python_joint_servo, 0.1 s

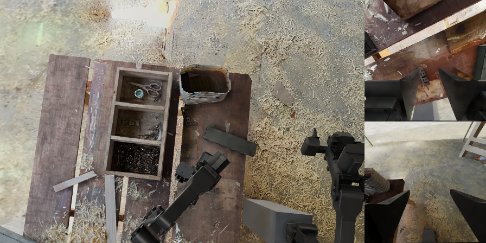R joints 0 69 74 -45 0 1, 351 -262 294, 77 -1 -64, -2 -100 -1, 86. L joints -39 81 52 -63 -2 -106, 168 130 78, -1 6 -100, 92 -39 -3, 38. Camera 186 195 1480, 13 1 -99, 10 -100 1
right.servo_j([-0.005, 1.210, 1.296, -0.779, 0.002, 0.018])
right.gripper.move(0.086)
left.servo_j([-0.684, 1.419, 0.902, -1.097, -0.041, -1.853])
left.gripper.move(0.038)

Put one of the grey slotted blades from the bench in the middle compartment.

left.servo_j([-0.756, 1.442, 0.881, -1.066, -0.036, -2.044])
left.gripper.move(0.040)
